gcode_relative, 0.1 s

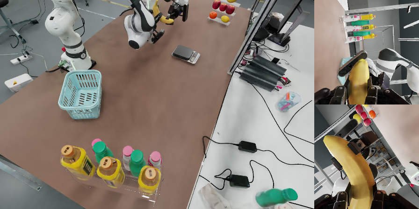R 377 -69 288, -3 100 5, -55 3 -83, 37. L 442 -65 275, 4 -100 -1, -9 -1 100, 30. Camera 855 -1140 881, -21 54 -81, 89 45 7

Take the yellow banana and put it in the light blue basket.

T1 G91 G1 X0.0 Y0.0 Z0.0 A0.1 B0.0 C0.2 S0.5
T2 G91 G1 X0.0 Y0.0 Z0.0 A0.0 B0.0 C0.0 S0.2
